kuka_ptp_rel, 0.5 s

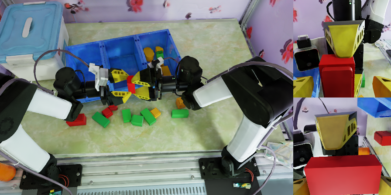R joints 29 102 33 67 -62 89, 251 8 161, -3 100 -1, -1 -1 -100, 63. L joints -23 98 26 77 63 -2, 252 32 168, 6 -100 3, -100 -6 -3, 61. Camera -106 -15 707, 50 -2 -87, -5 -100 0

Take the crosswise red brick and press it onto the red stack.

R: GRIP(21.5)
L: PTP_REL {A1 -0.85, A2 0.20, A3 0.30, A4 -0.29, A5 -0.95, A6 0.20}
L: GRIP(61.7)
